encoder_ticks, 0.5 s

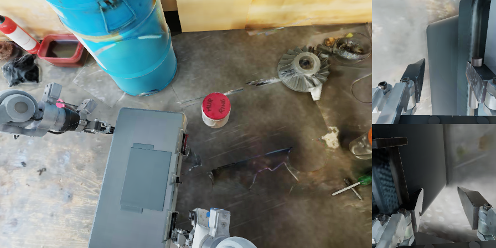R joints -65 32 -27 109 105 -23 24, 170 -108 90, 3 51 -86, -14 -85 -51, 43. L joints -3 -51 78 -70 -122 38 -1, 479 109 127, 2 -50 -87, -14 -86 49, 44. Camera 293 -206 837, 29 10 -95, 2 -99 -10
1305,2407,1736,3287,3247,1782,2323,43,2014,1473,2940,1253,664,2476,2034,44

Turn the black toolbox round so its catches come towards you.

1291,2423,1734,3314,3293,1827,2343,46,1972,1424,2982,1282,727,2476,2132,46
